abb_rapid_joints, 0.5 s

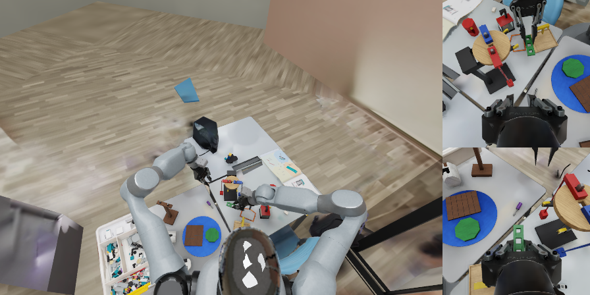R joints 41 52 -95 105 80 -28 -8, 454 0 133, 17 47 -86, 95 -30 3, 23. L joints 127 61 -69 -68 -55 -15 61, 556 149 201, -10 -39 -92, -90 43 -9, 29. Camera -56 63 1292, 64 2 -77, 5 -100 1
T_ROB_R: MoveAbsJ [40.7,51.9,-94.8,104.5,80.1,-28.2,-8.0], vmax, fine, tool0;
T_ROB_R: g_MoveTo 23.2;
T_ROB_L: MoveAbsJ [126.6,61.3,-69.0,-67.7,-54.6,-15.0,60.8], vmax, fine, tool0;
T_ROB_L: g_MoveTo 28.7;

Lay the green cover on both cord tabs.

T_ROB_R: MoveAbsJ [52.5,52.3,-97.4,100.9,76.1,-26.5,-29.6], vmax, fine, tool0;
T_ROB_R: g_MoveTo 0.0;
T_ROB_L: MoveAbsJ [131.3,61.2,-68.7,-63.3,-50.6,-25.2,60.9], vmax, fine, tool0;
T_ROB_L: g_MoveTo 28.3;
